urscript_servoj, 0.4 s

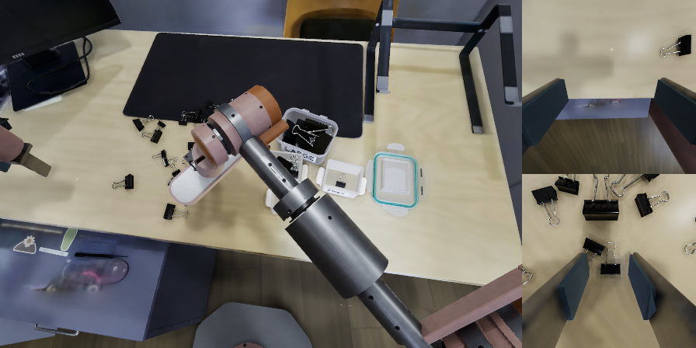R joints 147 -105 -139 -49 35 78 -6, 499 80 27, 21 27 -94, 80 -60 1, 35. L joints -113 -86 103 -110 -12 132 -18, 448 407 128, -1 0 -100, -1 -100 0, 78. Camera 293 -95 569, 39 11 -91, 13 -99 -6
servoj([2.5696, -1.8406, -2.4243, -0.8513, 0.6089, 1.3697, -0.1101]) # right
rq_move(141) # right
servoj([-1.9798, -1.4995, 1.8023, -1.9159, -0.2125, 2.2956, -0.3145]) # left
rq_move(1) # left

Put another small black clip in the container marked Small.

servoj([2.5669, -1.8366, -2.4520, -0.8334, 0.6296, 1.3402, -0.1081]) # right
rq_move(138) # right
